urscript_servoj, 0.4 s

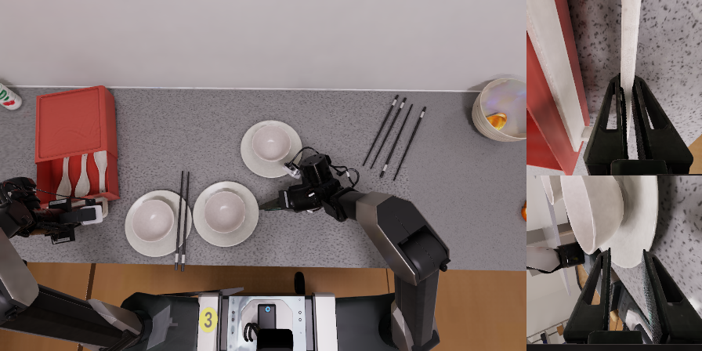R joints 31 123 -60 -12 51 39, 293 -1 62, -12 86 -49, 7 -49 -87, 23. L joints 37 107 -57 26 -6 115, 257 504 42, 15 4 -99, -97 -19 -16, 10. Camera 151 11 843, 28 0 -96, 1 -100 1
servoj([0.5353, 2.1465, -1.0500, -0.2172, 0.8958, 0.6850]) # right
rq_move(193) # right
servoj([0.6433, 1.8747, -0.9886, 0.4617, -0.1112, 2.0146]) # left
rq_move(227) # left

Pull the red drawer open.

servoj([0.5119, 2.1641, -1.0277, -0.2535, 0.9154, 0.6794]) # right
rq_move(191) # right
servoj([0.7258, 1.7691, -0.8133, 0.4136, -0.1317, 2.0940]) # left
rq_move(255) # left
